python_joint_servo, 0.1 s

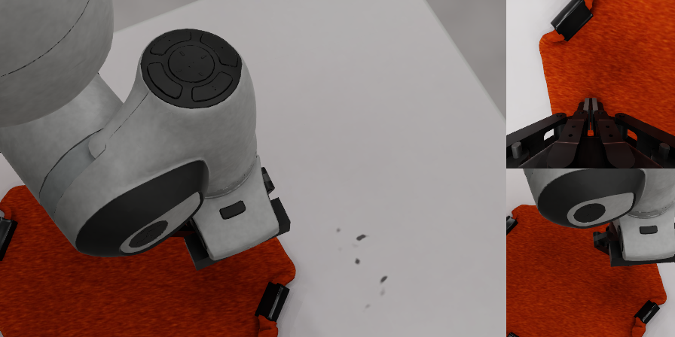R joints 9 17 0 -160 -7 177 60, 359 63 22, 1 -1 -100, -100 -1 -1, 1. Camera 285 -203 807, 16 36 -92, 92 -40 0
arm.servo_j([0.151, 0.297, -0.002, -2.790, -0.129, 3.092, 1.052])
arm.gripper.move(0.001)

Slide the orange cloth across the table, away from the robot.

arm.gripper.move(0.000)
